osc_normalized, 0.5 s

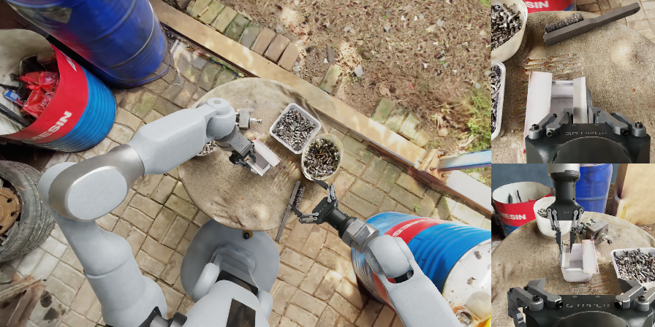R 444 -17 199, 21 76 -61, 96 -27 0, 101. L 458 152 89, -14 -46 -88, -97 25 2, 23. Camera 388 136 1047, 6 4 -100, 45 -89 -1

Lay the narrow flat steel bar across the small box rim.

[0.000, 0.000, 0.000, 0.000, 0.000, 0.000, -0.99, -0.004, 0.000, -0.039, 0.000, 0.000, 0.000, 0.80]
